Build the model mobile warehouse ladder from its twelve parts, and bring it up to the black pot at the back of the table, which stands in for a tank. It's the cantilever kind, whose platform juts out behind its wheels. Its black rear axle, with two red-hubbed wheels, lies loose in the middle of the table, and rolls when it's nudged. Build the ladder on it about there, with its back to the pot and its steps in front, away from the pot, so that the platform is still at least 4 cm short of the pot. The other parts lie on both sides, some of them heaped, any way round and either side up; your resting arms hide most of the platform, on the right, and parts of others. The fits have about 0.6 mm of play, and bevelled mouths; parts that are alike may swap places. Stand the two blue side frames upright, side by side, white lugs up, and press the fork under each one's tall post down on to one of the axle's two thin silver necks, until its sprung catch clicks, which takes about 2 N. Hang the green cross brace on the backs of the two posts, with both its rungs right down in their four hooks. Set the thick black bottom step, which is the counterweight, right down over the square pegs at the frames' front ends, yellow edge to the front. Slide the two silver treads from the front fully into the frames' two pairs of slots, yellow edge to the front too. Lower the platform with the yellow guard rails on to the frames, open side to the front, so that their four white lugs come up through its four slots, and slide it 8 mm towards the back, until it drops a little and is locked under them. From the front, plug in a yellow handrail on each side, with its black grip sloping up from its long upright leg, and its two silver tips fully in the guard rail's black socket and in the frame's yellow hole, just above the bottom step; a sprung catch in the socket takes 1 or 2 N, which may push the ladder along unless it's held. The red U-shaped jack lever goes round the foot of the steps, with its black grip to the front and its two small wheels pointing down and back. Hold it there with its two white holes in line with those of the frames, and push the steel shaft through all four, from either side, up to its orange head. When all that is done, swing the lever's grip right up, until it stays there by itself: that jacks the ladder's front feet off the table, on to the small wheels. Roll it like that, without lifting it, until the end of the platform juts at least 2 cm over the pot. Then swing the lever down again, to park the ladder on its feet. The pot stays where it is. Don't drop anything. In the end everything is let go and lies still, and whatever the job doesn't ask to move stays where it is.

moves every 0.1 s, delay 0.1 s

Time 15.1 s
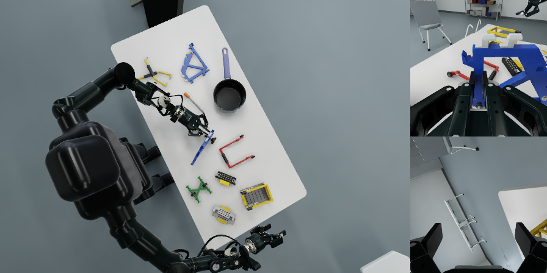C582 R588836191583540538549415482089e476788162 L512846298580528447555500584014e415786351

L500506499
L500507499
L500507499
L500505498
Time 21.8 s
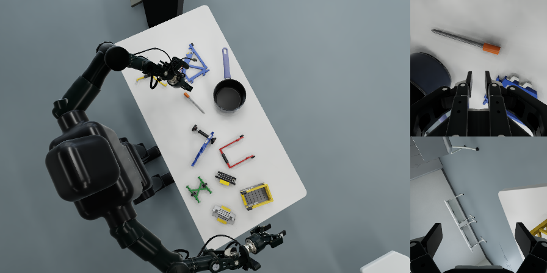C582 R588836191583540538549415482089e476788162 L484862362538592501575470441023e418753358

L506503526516511500500
L507503525515510500500
L504502515510506500500
L503503511507505500500
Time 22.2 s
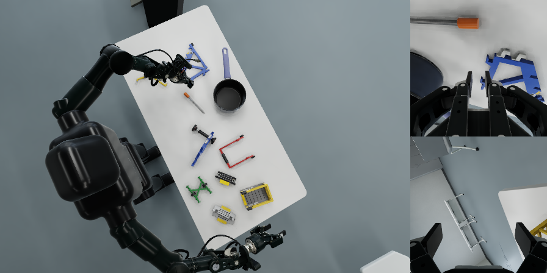C582 R588836191583540538549415482089e476788162 L486863372539591515565484426023e421754355

L504503513508506500500
L504502513508505500500
L503502509506504500500
L502502508505503500500
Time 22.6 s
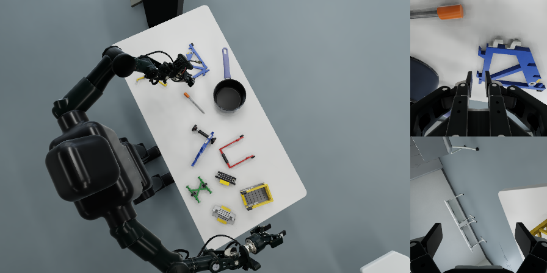C582 R588836191583540538549415482089e476788162 L487864377541589522560492420023e423755354

L502502507504503500500
L503502507504503500500
L503501507504502500500
L502501506504502500500
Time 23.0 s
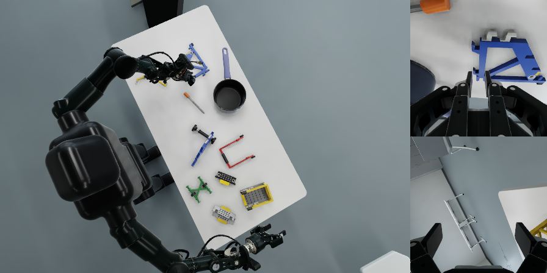C582 R588836191583540538549415482089e476788162 L488864380542587526557497418023e423757353

L501501505503502500500
L500501502
hold
hold
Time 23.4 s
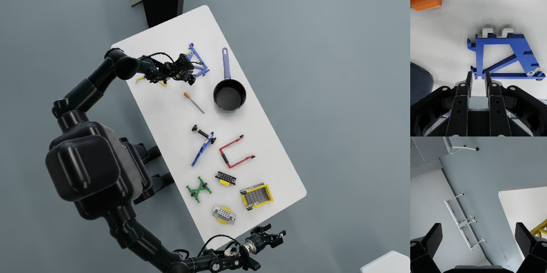C582 R588836191583540538549415482089e476788162 L488864382542586528555500417023e424757353

hold
L502511502500500500505
L504520503500500500505
L501517501
L502514499
L504513500
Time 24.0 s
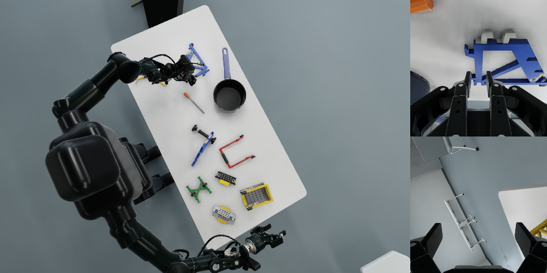C582 R588836191583540538549415482089e476788162 L489870383542586528555501416027e425764351

L503513499
L501508499
L501507499
L502507500
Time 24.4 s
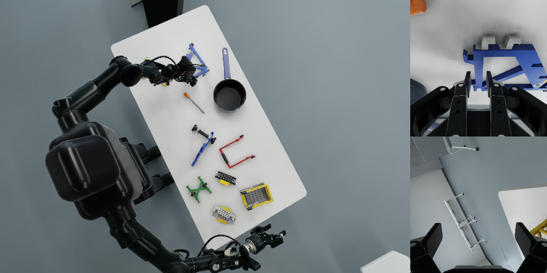C582 R588836191583540538549415482089e476788162 L490874384542586528555501416027e425769350

L502508499
L502505499
L502505499
L502506500
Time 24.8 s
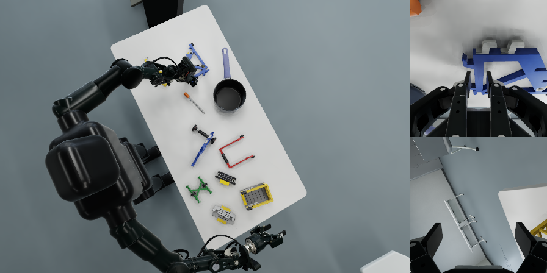C582 R588836191583540538549415482089e476788162 L491876384542586528555501416027e425772348

L501506499
L500503498499499500474
L501501498499499500474
L500500499499500500485
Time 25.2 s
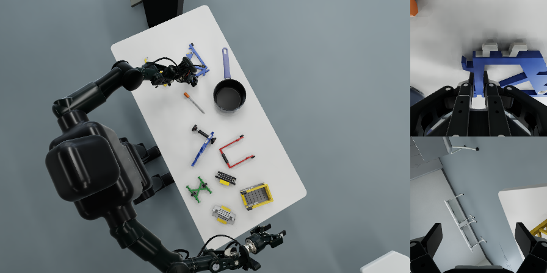C582 R588836191583540538549415482089e476788162 L491878384542586528555500417015e425774348

L500500499499500499487
L500500499500500500487
L500500499500500500487
hold
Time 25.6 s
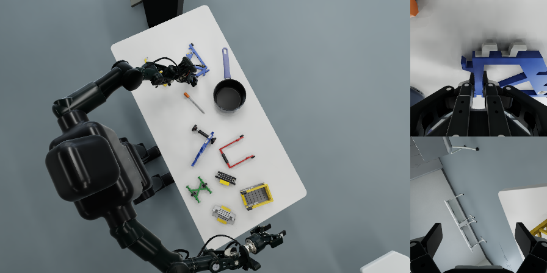C582 R588836191583540538549415482089e476788162 L491878384542586528555500417014e425774348

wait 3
L498489499
L496479498
L496467501500499500490
L496462500500498499490
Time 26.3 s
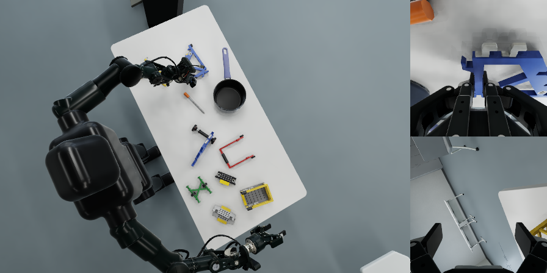C582 R588836191583540538549415482089e476788162 L490873381542587526555499416014e425767350

L498464495496494499490
L500468490492491500490
L503471485489489499490
L504473483487488499490
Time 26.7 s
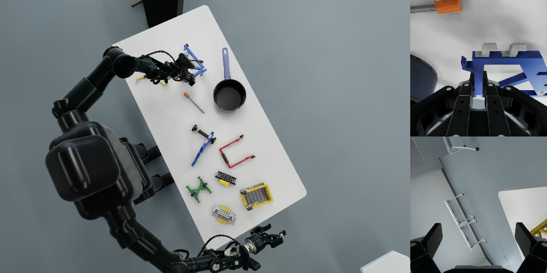C582 R588836191583540538549415482089e476788162 L488861377539589522562492422014e423754353

L503476482486488499490
L504477483486487499490
L503480483486487499490
L503480482486487499490
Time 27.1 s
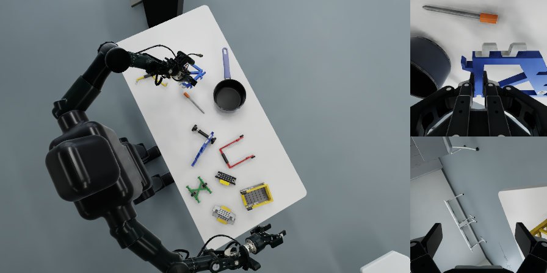C582 R588836191583540538549415482089e476788162 L489852368537593509575476438014e420748355

L502482482486487500490
L503483482486487500490
L503484482486487499490
L502485481485488499490
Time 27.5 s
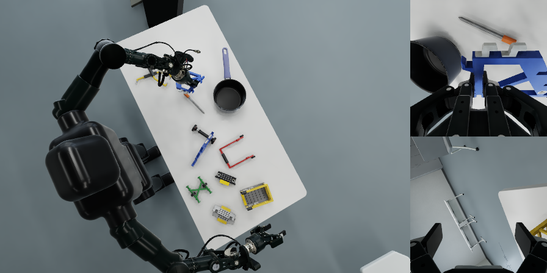C582 R588836191583540538549415482089e476788162 L490846359536593495585465460014e417745357

L502487482485487500490
L502488482486487500490
L501491482486487500490
L500492481485487500490
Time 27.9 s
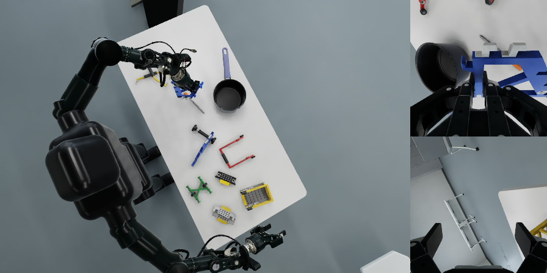C582 R588836191583540538549415482089e476788162 L491841351539591484589459482014e415744359

L500493481485487500490e497497501
L501494481485487501490e498497500
L501495483487488501490
L501496481486488500490
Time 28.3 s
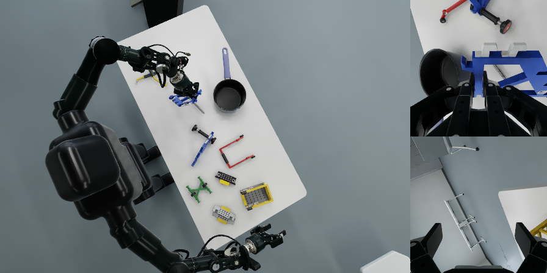C582 R588836191583540538549415482089e476788162 L492837341543585470590458511014e413744360

L500498480485487500490
L501499480485487500490
L501500480485487500490
L500501481485487501490
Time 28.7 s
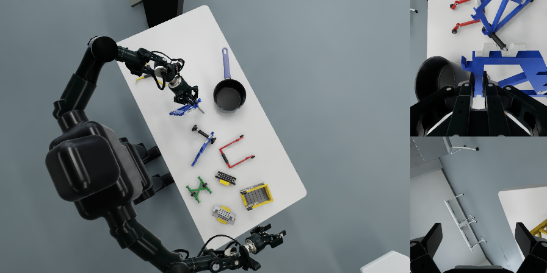C582 R588836191583540538549415482089e476788162 L493836331550577461585463536014e410747362

L499502481485488501490
L500503480485488500490
L500505480485487501490
L500506480484487501490
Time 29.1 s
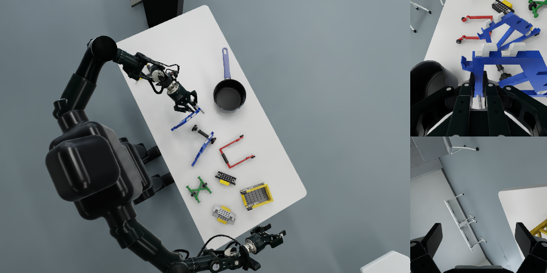C582 R588836191583540538549415482089e476788162 L494836323558567455577473558014e408752364

L500507479484488501490
L499509478485488501490
L499510478486488501490
L499511478486489501490
